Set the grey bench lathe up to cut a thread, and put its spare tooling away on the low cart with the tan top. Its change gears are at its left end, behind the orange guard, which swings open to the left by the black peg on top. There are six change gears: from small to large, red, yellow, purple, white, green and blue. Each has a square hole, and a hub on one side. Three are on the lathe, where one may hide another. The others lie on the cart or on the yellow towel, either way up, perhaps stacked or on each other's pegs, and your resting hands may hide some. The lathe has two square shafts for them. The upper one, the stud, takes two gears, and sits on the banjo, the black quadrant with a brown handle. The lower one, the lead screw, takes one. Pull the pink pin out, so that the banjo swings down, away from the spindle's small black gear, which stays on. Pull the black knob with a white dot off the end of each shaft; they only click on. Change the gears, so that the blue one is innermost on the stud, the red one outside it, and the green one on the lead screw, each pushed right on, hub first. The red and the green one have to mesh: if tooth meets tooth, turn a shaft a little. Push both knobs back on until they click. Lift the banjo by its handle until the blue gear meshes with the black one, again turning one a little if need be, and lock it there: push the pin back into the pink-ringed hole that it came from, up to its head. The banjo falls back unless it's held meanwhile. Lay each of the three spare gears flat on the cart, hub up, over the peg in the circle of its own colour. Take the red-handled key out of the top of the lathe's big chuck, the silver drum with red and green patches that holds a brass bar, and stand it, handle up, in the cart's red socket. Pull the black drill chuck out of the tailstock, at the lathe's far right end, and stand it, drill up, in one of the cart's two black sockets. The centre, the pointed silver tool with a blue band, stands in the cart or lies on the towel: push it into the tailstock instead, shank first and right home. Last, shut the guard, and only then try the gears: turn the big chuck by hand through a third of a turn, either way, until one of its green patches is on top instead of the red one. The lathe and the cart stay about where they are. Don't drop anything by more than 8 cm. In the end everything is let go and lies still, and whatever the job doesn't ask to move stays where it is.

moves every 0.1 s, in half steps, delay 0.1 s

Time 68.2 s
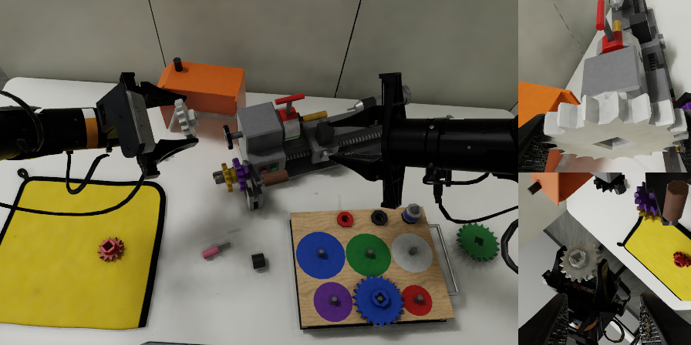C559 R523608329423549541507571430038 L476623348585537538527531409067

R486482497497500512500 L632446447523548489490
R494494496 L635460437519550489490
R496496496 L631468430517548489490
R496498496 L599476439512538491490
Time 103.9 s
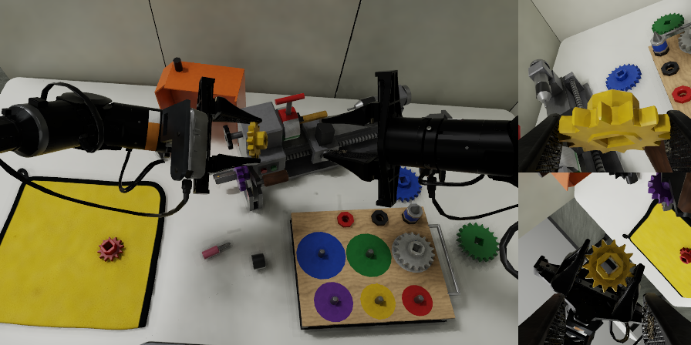C559 R521607329422546542509576435041 L501619334594532510497537407053

R488490497500498508500 L532468490512508491490
R490494498 L514484493504506496490
R490494498 L504492496
R492494498 L502494498
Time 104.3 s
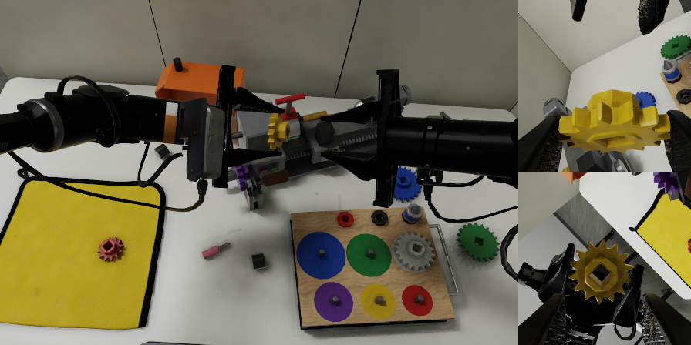C559 R520606329420543542505575434041 L508613333597525507494547412053

R492494498 L500496496
R492494498 L500496494
R492494498 L500498494
R492494498 L500498494
R492494498 L500498494
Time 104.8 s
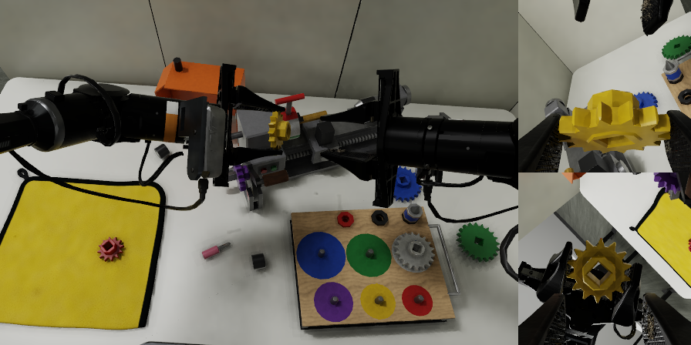C559 R520606328420543542505575434041 L509613334597525507494548412053

R494496498 L500496494
R494498498 L500496494
L500498496
L500498496
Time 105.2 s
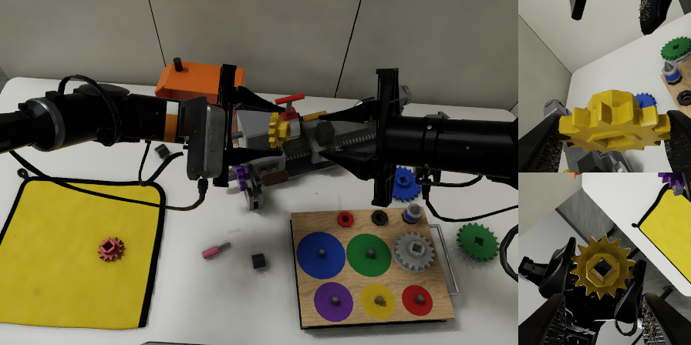C559 R520605328419542542505575434041 L509613334597525506494547412053

L500498496
L500498496
L500498496
L500498496
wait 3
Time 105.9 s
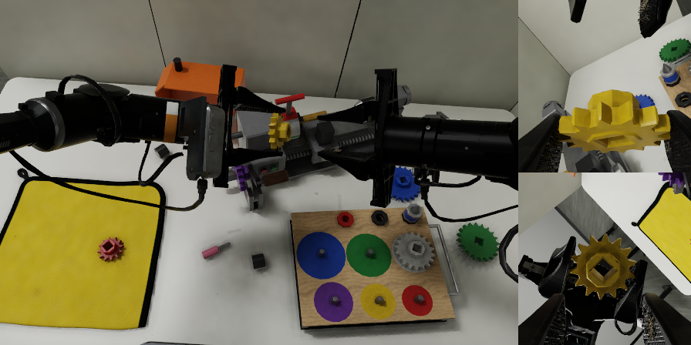C559 R519605328419541541505575435041 L509612333597525505493547412053

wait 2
R494504504
R486506507
R473514513502502500500
R467520520
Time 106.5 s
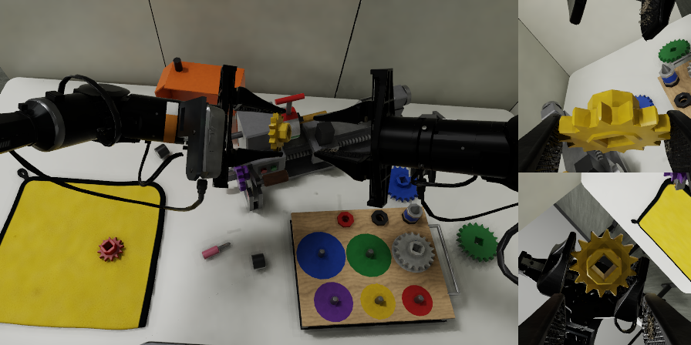C559 R517605328418541541506576435041 L509612333597525505493546412053

R467522522
R473522523
R479520521
R485516519
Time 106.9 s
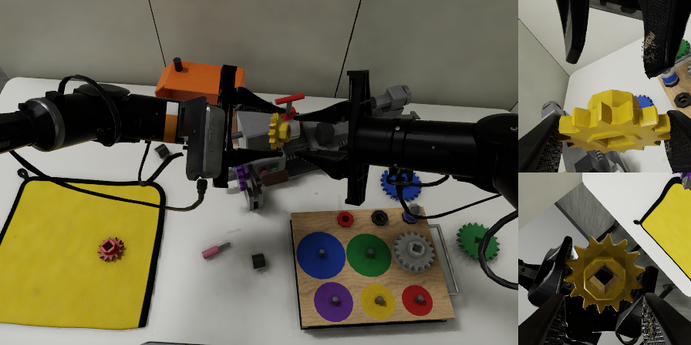C559 R511607330418540541505576436041 L509612333597525505493546412053

R489514517502502500500
R489512517
R493510512
R493512512
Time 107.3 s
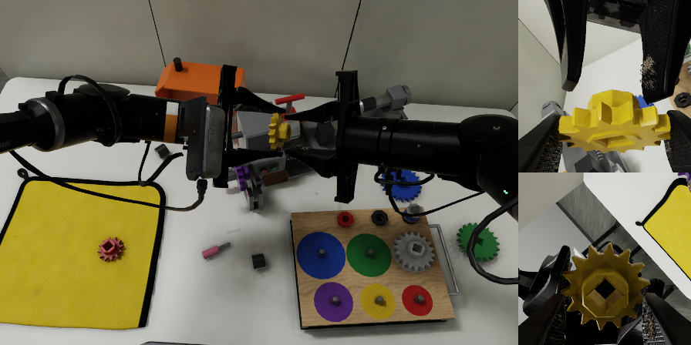C559 R509609331418540542505577436041 L509612333597525505493546412053

R493512512
R495512512
R498508510
R500506508
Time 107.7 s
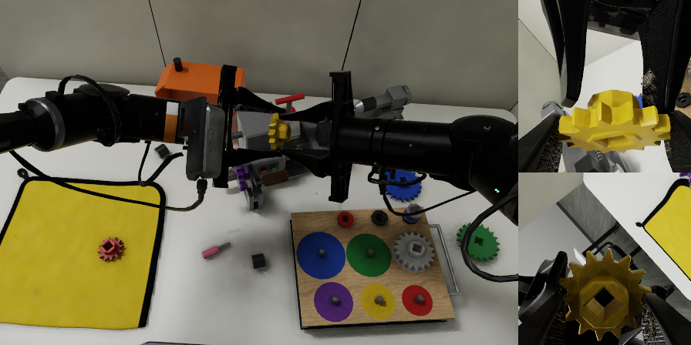C559 R507610332418540542505577436041 L509612333597525505493546412053

R500506508
R500504508
R500504508
R502504506
R502504506
R500504506
R500504506
R502504508
R502504506
R502504506
R502504506
R502504506
R502504506
R502504506
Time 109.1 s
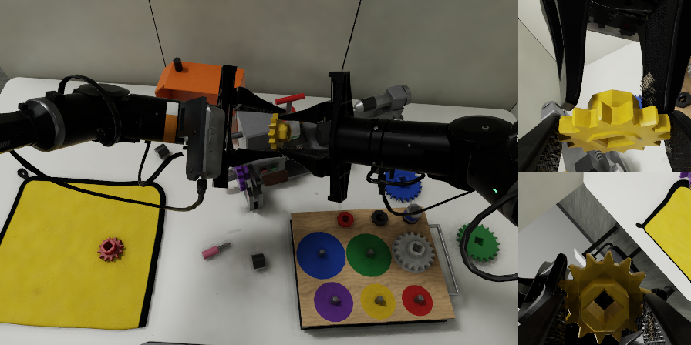C559 R507610333418540542505577436041 L509612333597525505493547412053

R502502506
R502500506
R500500504
R500498504
R502498504
R500498504
R500498504
R500498504
R500498504
R500498504500502500460
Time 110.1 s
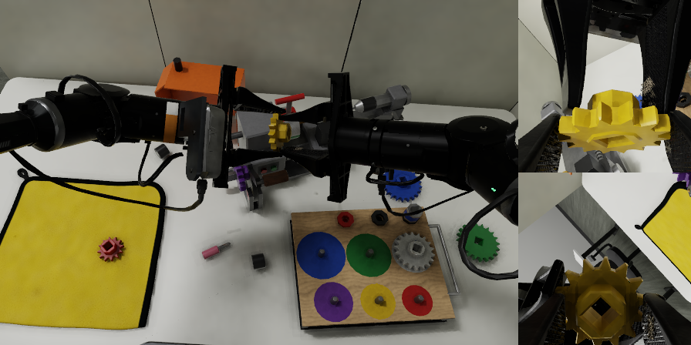C559 R507611333419540542505576436041 L509612333597525505493547412053

R500498502500502500460
R500498502500500500474
R500498500500500500476
R500498500500500500476
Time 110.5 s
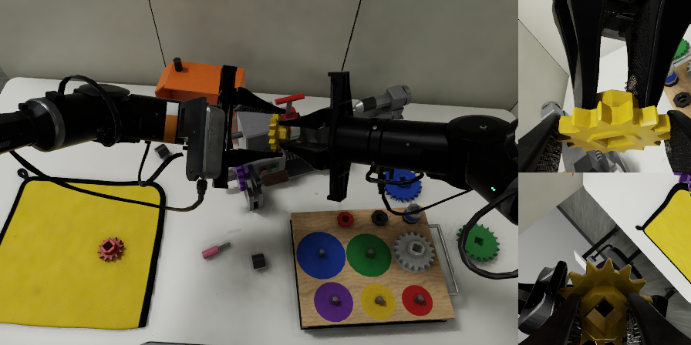C559 R507611333419540542505577436024 L509613333597525505493546412053

R500498500500500500476
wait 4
L500498500500498500515
L500498502500498500515
L500500502500500500512
hold
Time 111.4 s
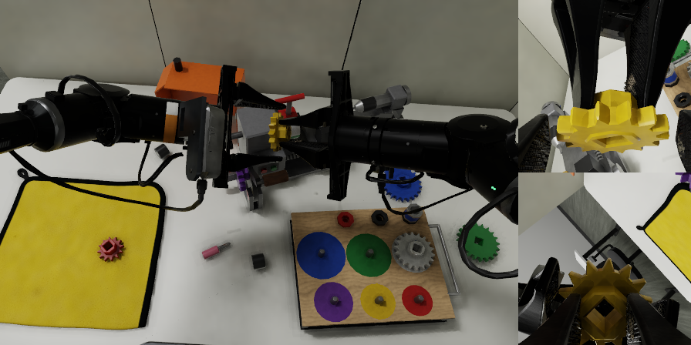C559 R507610333419540542505577436024 L509612333597525505493547412066

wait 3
R504500498 L488498501
R508498496 L476496499
R516494491 L450490494
R521492485500498498490 L427488492
R526506467509488486490 L431490489
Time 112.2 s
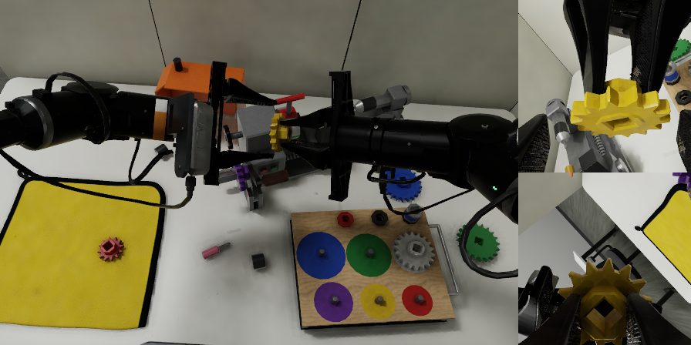C559 R508610333419541542505576436024 L504611333597524506494547412067

R526524451517480473490 L447494489
R527550433528466457490 L471498489
R528566423533458444490 L488502491
R534574418537450440490 L496504492
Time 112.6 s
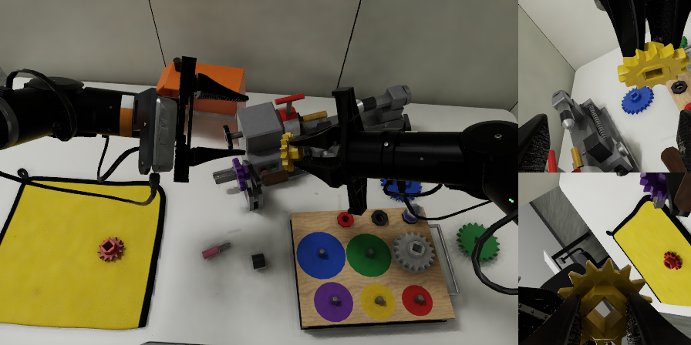C559 R512615326422550537525580445024 L496609333597524506494547412067

R540574420539448438490 L496506492
R544572424539444440490 L496506494
R549570428537442440490 L498506494
R553568429537438442490 L498504492
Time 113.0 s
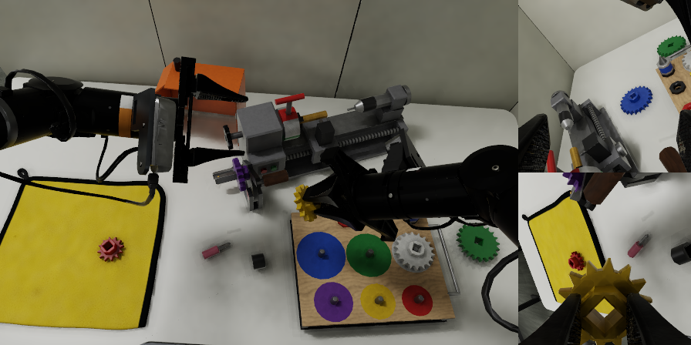C559 R518625314430566528559575470024 L496609333597524506494547412067

R557566433535436442490 L498504494
R561562437533434444490 L498506494
R565558441533434444490 L498506494
R569554443531430446490 L498506494
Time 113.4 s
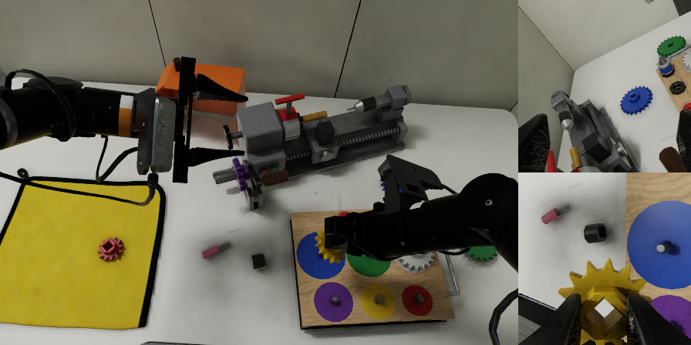C559 R528637302447583518585551513024 L496609333597524506494547412067

R571552446529430446490 L498506494
R572546452526428449490 L498506494
R572544456524428449490 L498504496
R564544465520436457490 L498502496
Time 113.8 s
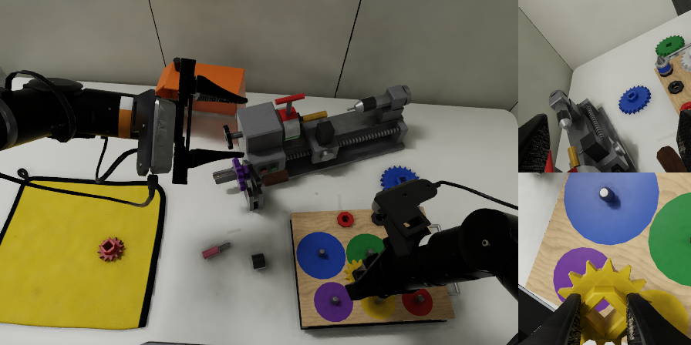C559 R537644294464592515584525548024 L496609333597524505494546412067

R555546471516446463490
R533540484511466477490
R518532495508484490490
R508520500506494496490
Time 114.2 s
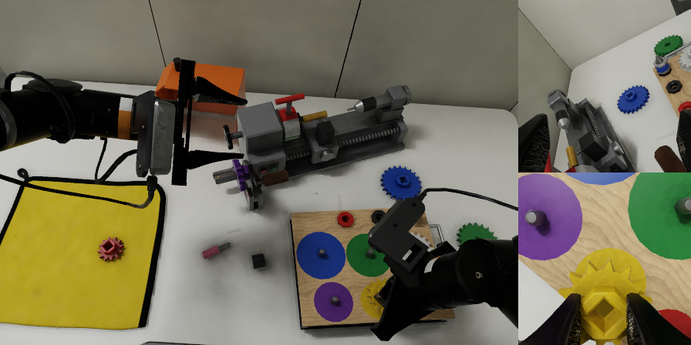C559 R546651289479597513568505573024 L496609332597524505493546412067

R504512500
R502508498
R502508496
R502508496
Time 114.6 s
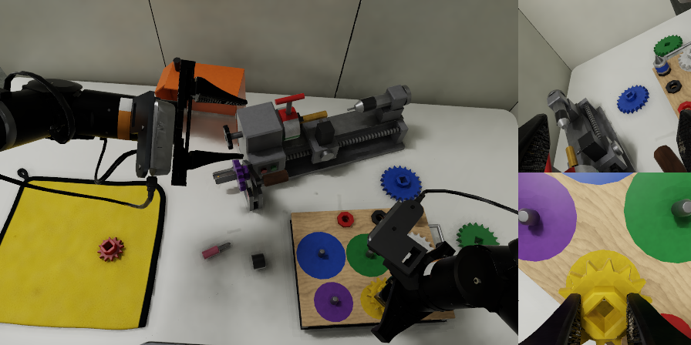C559 R547652289480597516567502575024 L496609332597524505493546412067

R502508496
R502508496
R502506496
R502506496
R502506496
R502506496
R502506496
R502506496
R502506498
R500504498
hold
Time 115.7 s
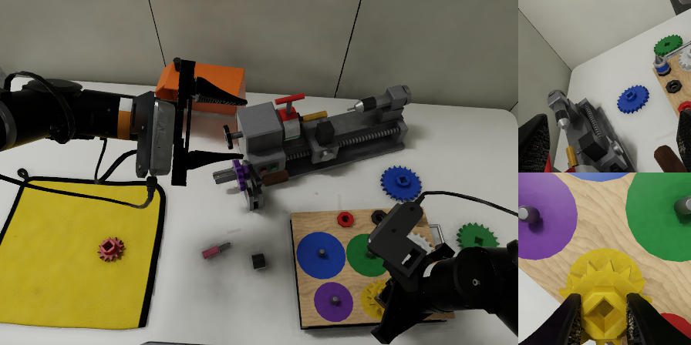C559 R547653289480597515567502575024 L496609332597524505493546412067

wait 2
R502502498502500504490
R502502498506500506490
R502504500506500506490
R500504504506502504490
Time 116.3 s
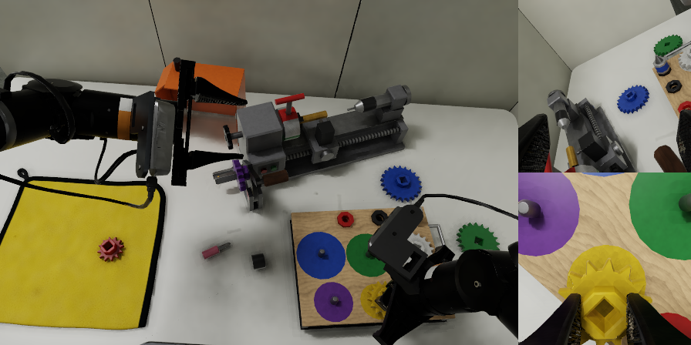C559 R547654288479597515565502576024 L496609332597524505493546412067

R500504506
R500506504
R500504502
R500504502
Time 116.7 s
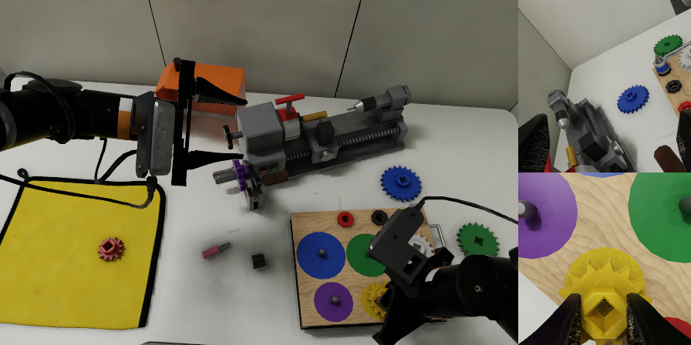C559 R547655288478596518565501576024 L496609332597524505493546412067

R500504502
R500504502
R500506502
R500506502
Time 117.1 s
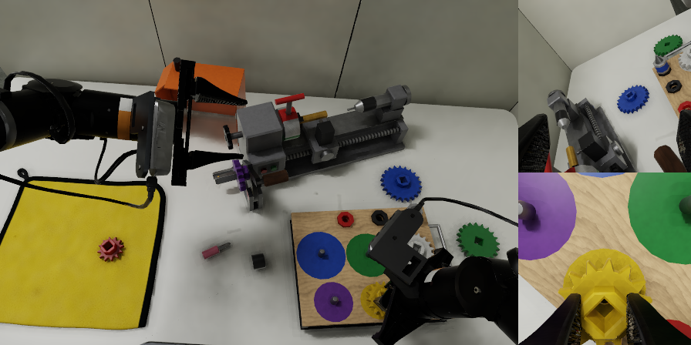C559 R547656289478596518565500576024 L496609332597524505493546412067

R498510502
R498514502
R498512502
R498514502
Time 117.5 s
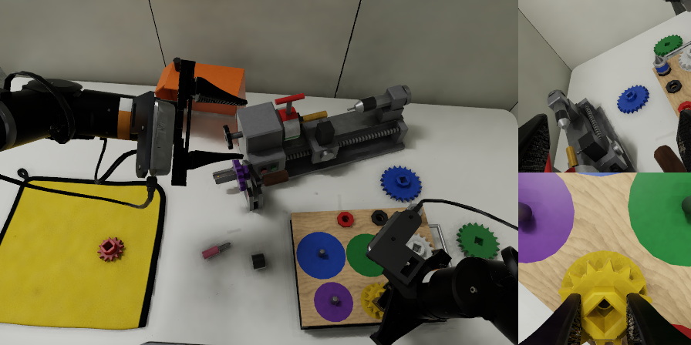C559 R547658289478596518566501575024 L496609332597524505493546412067

R498516500
R498512500
R498508502
R500506502
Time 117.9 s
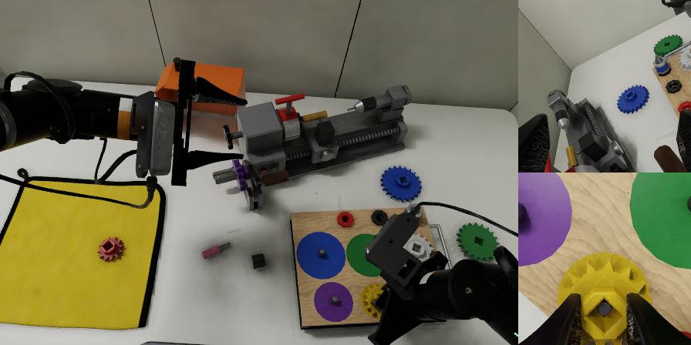C559 R547660289478596518566501575024 L496609332597524505493546412067

R500504500
hold
hold
hold
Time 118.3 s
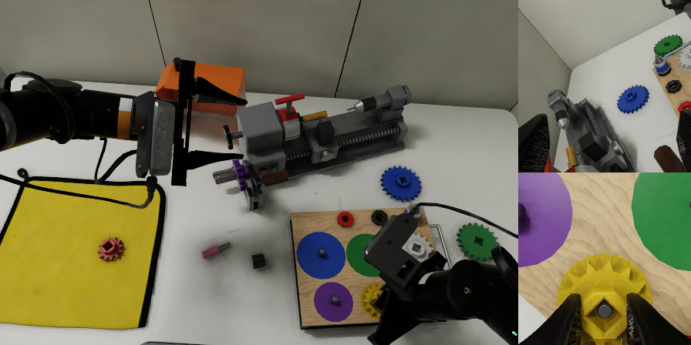C559 R547660289478596518565501576024 L496609332597524505493546412067

hold
L496514506492496504500
R500498500500498500490 L492528510486492507500
R500498500500498498518 L483566521467480516506
R500500500500498498518 L474600533451470522506
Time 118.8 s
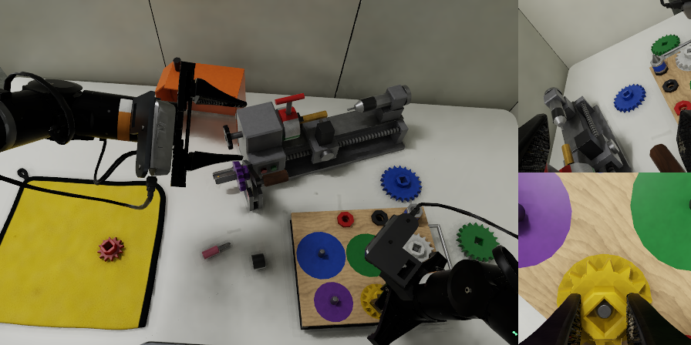C559 R547660289478596518566501575026 L495611332596526505494543410068

R502488498500500500514 L464630538439462527508
R504476496 L456642536435458529506
R509446490 L449640527437456529500
R515422487 L447634521441456529500
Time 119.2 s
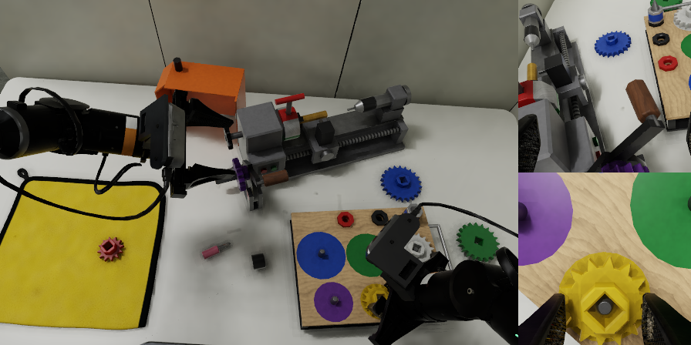C559 R547660289478596519566501575041 L490626336591539512506517402077

R515428487 L457602514455464522500
R513444485 L468576510467474518500
R508466492 L482544505483486511500
R506480498 L490526504492492506500
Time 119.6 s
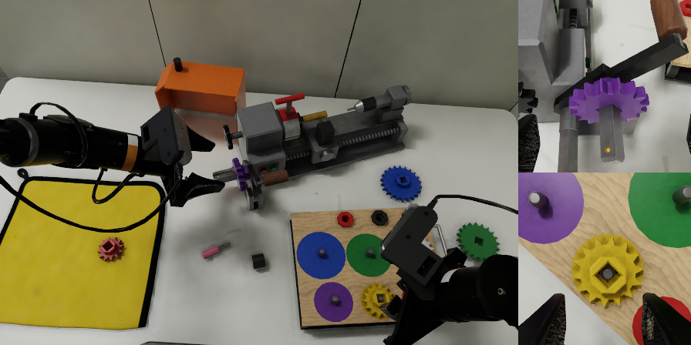C559 R548649286477596518565502576041 L483644338582555517526491404078

R504488500 L494516502496496504500
R504490502 L496514502
R504490504 L496512502
R504490504 L496512502
R504490504 L496512502
R504490502 L496512502
R504490502 L496512502
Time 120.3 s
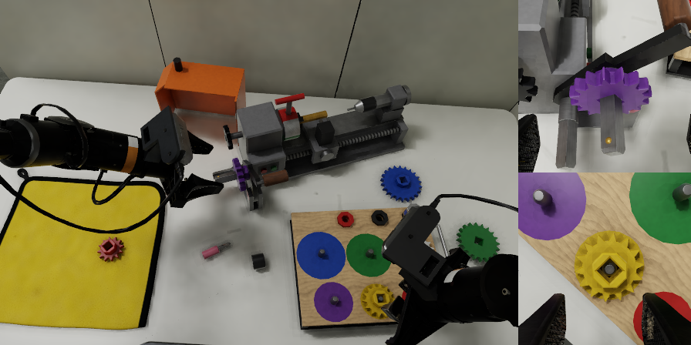C559 R549648286477596517565502576041 L482645338581556518528490404078

R504492502 L496510502
R502494502 L498508502
R502494502
R502494502
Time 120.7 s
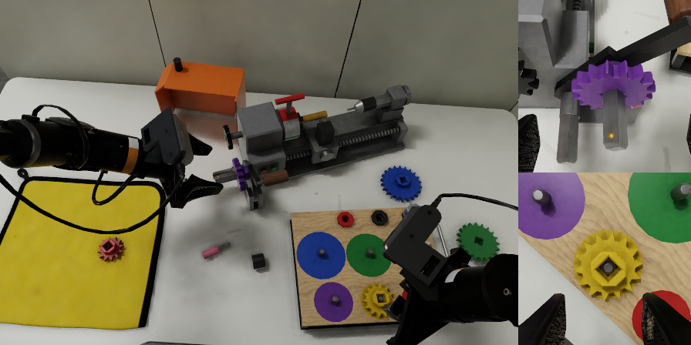C559 R549648286477596517565502576041 L482646339580557518529489405078

R502494502
R502494502
R502494502
R502494502
R500496502
hold
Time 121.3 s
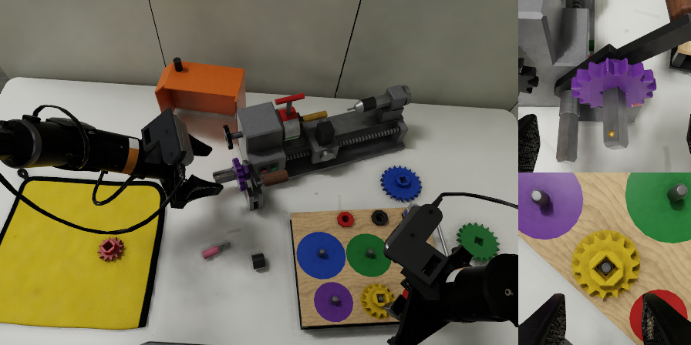C559 R549647286478596518565501576041 L482646339580557518529489405078

hold
hold
L508504502502500500500
L514510501506500500500
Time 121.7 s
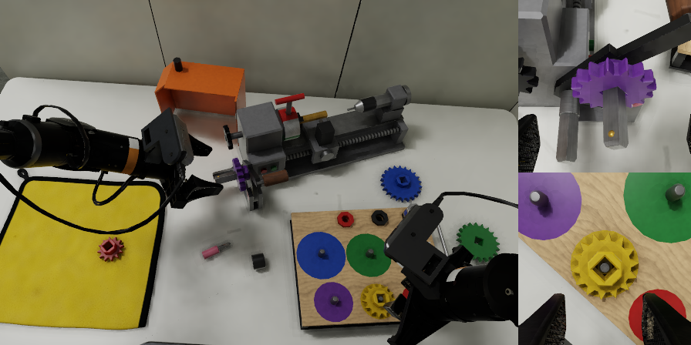C559 R549647286478596518566501575041 L482646339580557518529489405078

L528520503510500502500
L538524504512500501500
L538526502510500502500
L532520504508500500500
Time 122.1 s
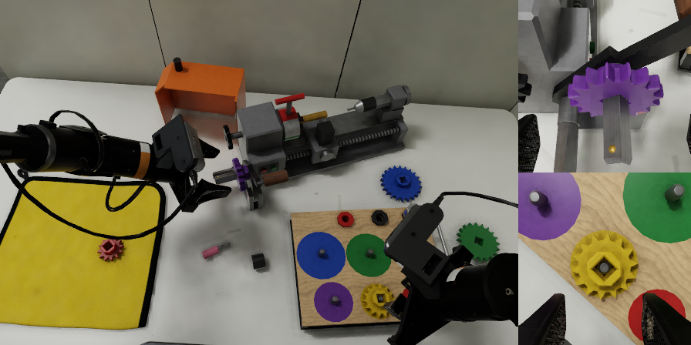C559 R549647286478596518566501575041 L485649339579557520530492405078

L528514507506502500500
L526508507
L524504507
L522504505
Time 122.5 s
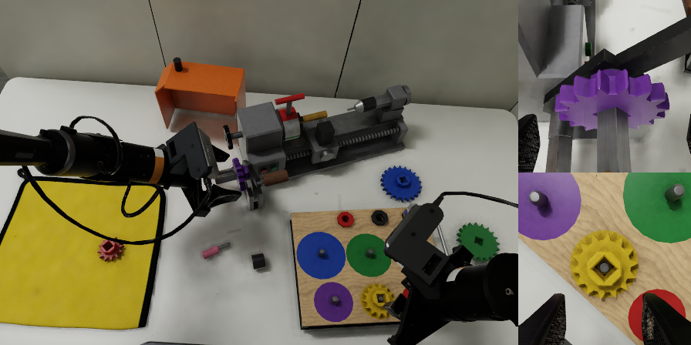C559 R549647286478596518566501575041 L489654339579558521529495404078

L516500505
L516500505
L518500505
L516500505
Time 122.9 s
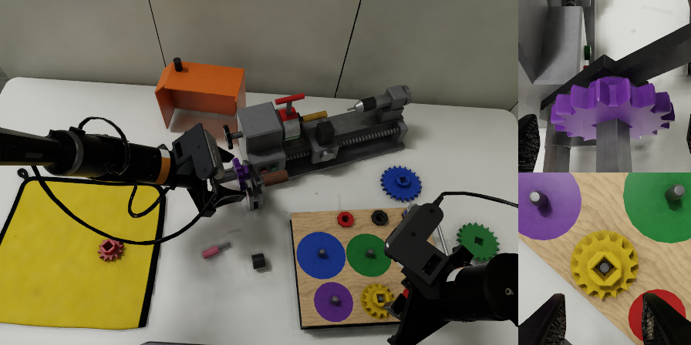C559 R549647286478596518566501575041 L491655340579558521529495405078

L512498503
L510496504
L508494502
L508494502
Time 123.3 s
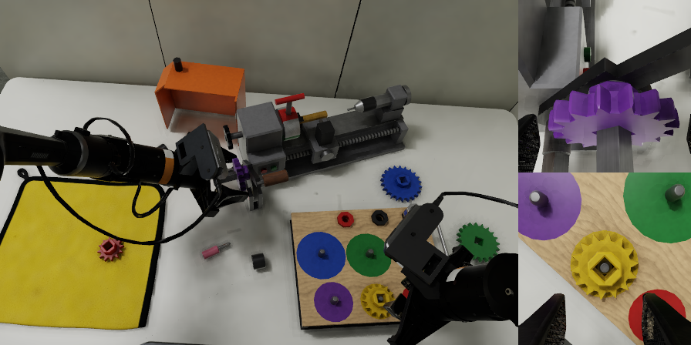C559 R549647286478596518566501575041 L492656340579558521529495405078

L508492502
L508494502
L508494502
L506494502
L506492502
L508492502
L508492502
L506494502
L506494502
L508494502
L506494502
L506494502
L506492502
L506492502
L506492502
L506494502
L508492502
L506494502
L506494500
L506494500
L506494500
R494496502498506504500 L506494500502500498460
R490492506496514508500 L504494502502500498460
R475482519493532520500 L500498500502500500460
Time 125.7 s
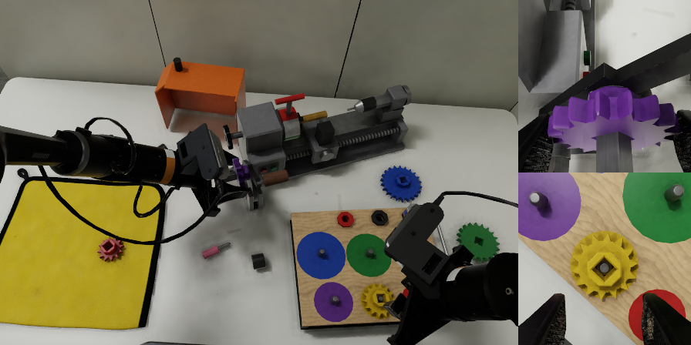C559 R549647287478596518566501575041 L493656341579558521529495404063

R461474530488550533500 L496498498500500500460
R452466538482562541500 L478500493500500500460
R448462543478568547500 L461502488498500500460
R448460545474570547500 L445502483
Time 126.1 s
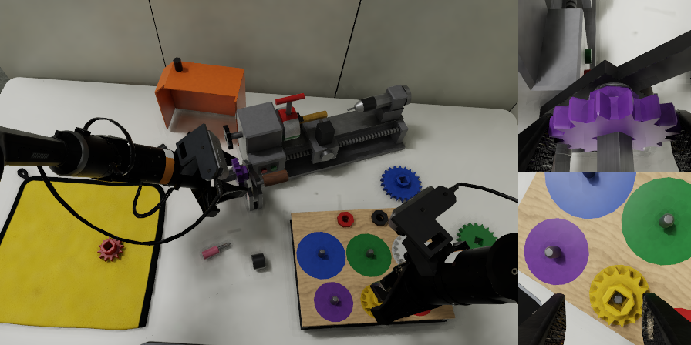C559 R543641292468592521582516555041 L492656340579558522529496404060

R448458547472568549500 L437502479
R450454550470568550500 L433502477
R453454552468566552500 L431502477
R455450554466564552500 L439484471504506500490
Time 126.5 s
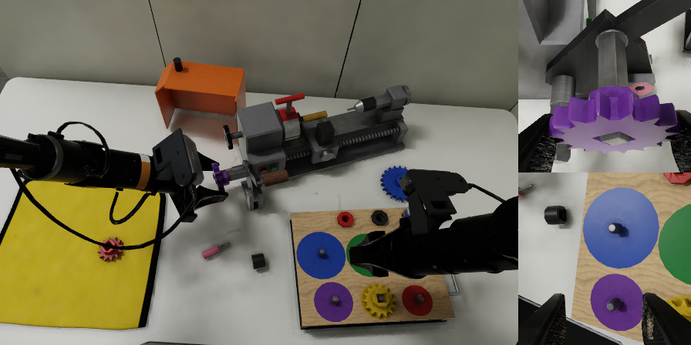C559 R535634300453585523588544517041 L482656338579557521529495405060

R457448556466562552500 L448462466510508498490
R459446556464558552500 L482418461522518491490
R461444558463556554500 L514380457533528484490
R465442560461554556500 L553374473539534482490
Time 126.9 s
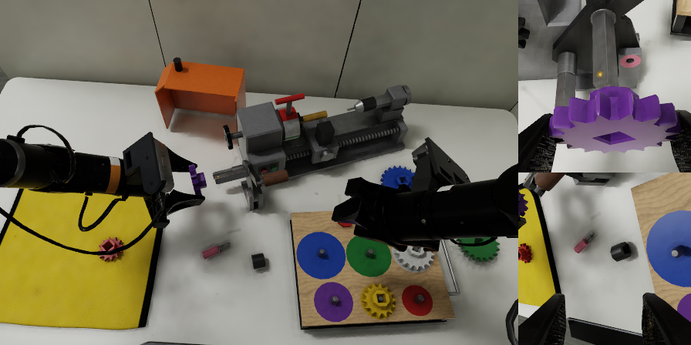C559 R528625309439574528572566479041 L475648334581555522526501403060

R467440560461552556500 L576386488539536480490
R469438562461550556500 L600394503541536480490
R471436561459548556500 L615392508545536476490
R477436561459544556500 L620392502545536474490
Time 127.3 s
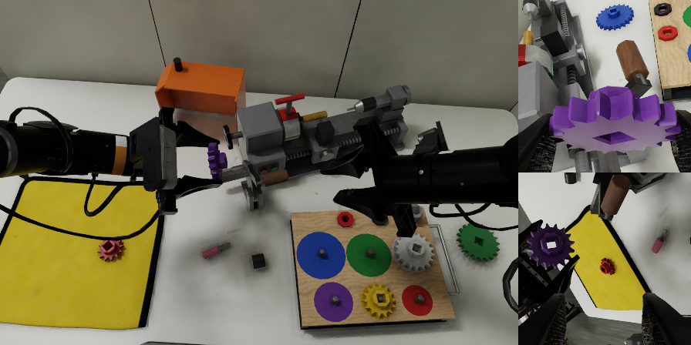C559 R523617317429563532544575451041 L485633333588544518510519402060

R481438559461540556500 L620396494541536474490
R488454547468530544500 L594418489529528479490
R494466534476520533500 L567438487521520483490
R497482520487512519500 L535464488509510490490
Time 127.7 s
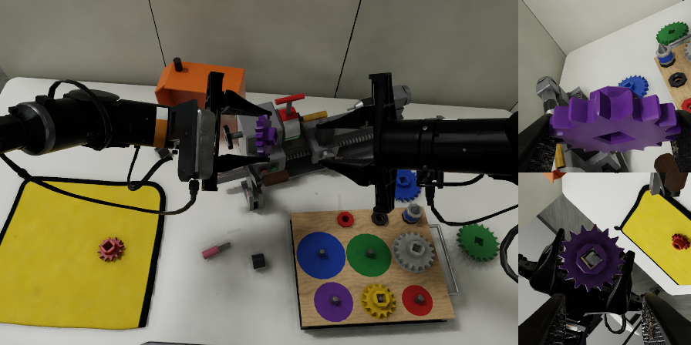C559 R519606326421548538508569428041 L505616334596528508495543410060

R501494512492506510500 L518482493504506494490
R502500508496502506500 L508490496
R502502506 L504492496
R502502506 L504492496
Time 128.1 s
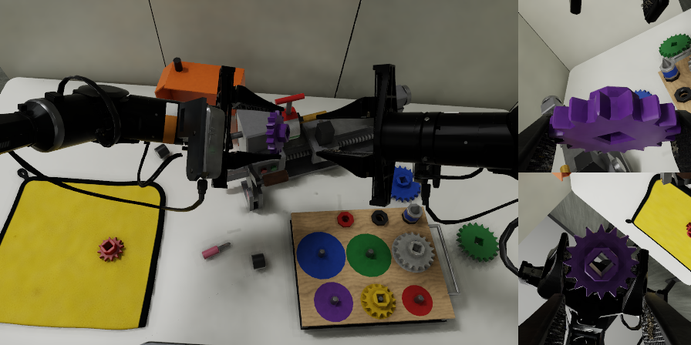C559 R519604328420546538502567426041 L508613334596526506493546412060

R502500506 L504492496
R502502506 L504492494
R502502506 L504492496
R502502506 L504492496
R502502506 L504492494
R502502506 L504492494
R502502504 L504492496
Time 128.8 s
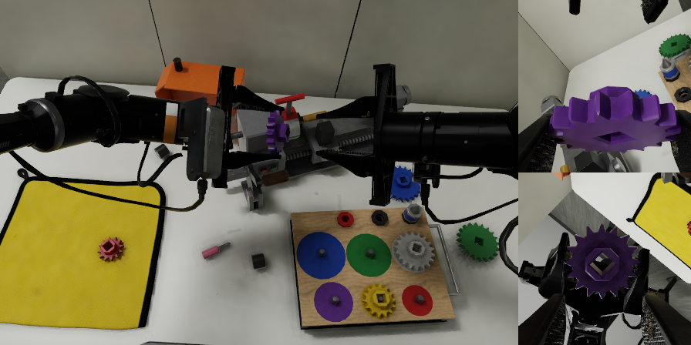C559 R519604328419545538501566425041 L508614334596526506493546412060

L504492494
L504492494
L504492496
L504492496
L504492494
